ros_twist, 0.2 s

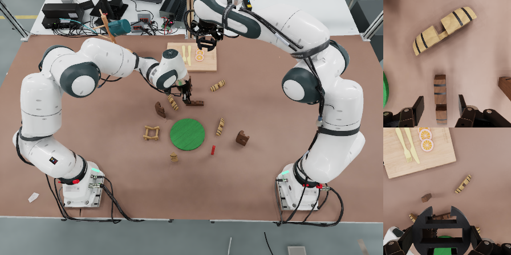R 531 -76 366, 0 0 -100, -24 -97 0, 83. L 432 8 57, -1 -22 -98, 100 0 -1, 54. Camera -281 -27 1123, 44 2 -90, 2 -100 -1

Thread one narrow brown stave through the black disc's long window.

right_twist: {linear: {x: 0.002, y: -0.001, z: 0.001}, angular: {x: 0.00, y: 0.00, z: 0.00}}
right_gripper: {position: 0.044}
left_twist: {linear: {x: 0.000, y: 0.000, z: 0.000}, angular: {x: 0.00, y: 0.00, z: 0.00}}
left_gripper: {position: 0.055}
